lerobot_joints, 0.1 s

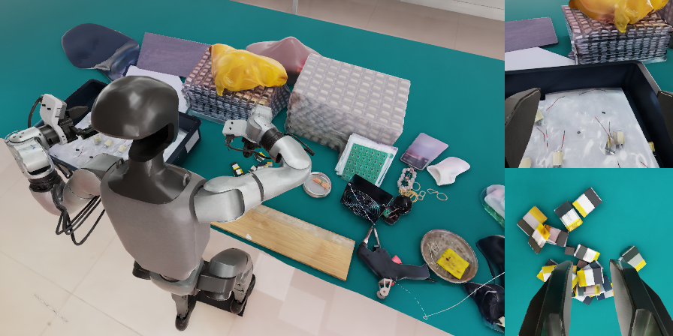R joints -77 -54 57 -10 8 49 77, 286 -99 101, 0 23 -97, 100 8 2, 24. L joints 6 44 97 -47 -35 86 -81, 157 283 260, 91 -32 -26, -33 -94 1, 82. Camera -222 -275 823, 52 17 -84, 31 -95 0
{"right_j1.pos": -77.4, "right_j2.pos": -54.4, "right_j3.pos": 56.7, "right_j4.pos": -9.6, "right_j5.pos": 8.2, "right_j6.pos": 49.0, "right_j7.pos": 76.7, "right_grip.pos": 29, "left_j1.pos": 6.2, "left_j2.pos": 44.5, "left_j3.pos": 97.4, "left_j4.pos": -46.9, "left_j5.pos": -34.5, "left_j6.pos": 86.0, "left_j7.pos": -81.5, "left_grip.pos": 100}

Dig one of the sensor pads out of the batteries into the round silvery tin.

{"right_j1.pos": -76.7, "right_j2.pos": -55.2, "right_j3.pos": 62.0, "right_j4.pos": -5.5, "right_j5.pos": 2.0, "right_j6.pos": 26.1, "right_j7.pos": 78.8, "right_grip.pos": 23, "left_j1.pos": 6.2, "left_j2.pos": 44.5, "left_j3.pos": 97.4, "left_j4.pos": -46.9, "left_j5.pos": -34.5, "left_j6.pos": 86.0, "left_j7.pos": -81.5, "left_grip.pos": 100}
